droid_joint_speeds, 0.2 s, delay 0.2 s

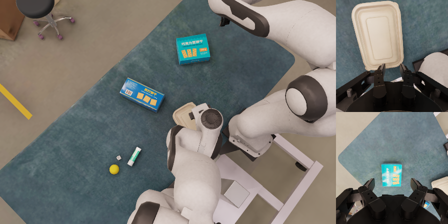R joints -15 -18 -9 -135 -3 117 58, 408 -438 316, 0 0 -100, -81 58 0, 85. L joints -70 -14 0 -167 -9 157 -85, 120 -84 118, -4 -8 -100, -36 -93 9, 36. Camera 119 156 1233, 16 -16 -97, -71 -71 0

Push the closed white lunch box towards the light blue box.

[0.00, 0.00, 0.00, 0.00, 0.00, 0.00, 0.00, 0.00, 0.09, -0.02, -0.15, 0.00, -0.20, -0.05, 0.07, 0.57]
